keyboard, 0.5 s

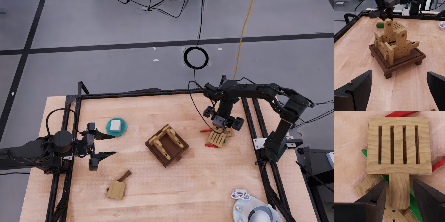R 245 961 383, 1 93 -36, -83 21 52, 27. L -227 822 259, 90 38 20, 22 0 -98, 59. Camera 996, -1 90 44, 100 1 0

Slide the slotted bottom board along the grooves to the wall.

R> r24 x18 L> x1
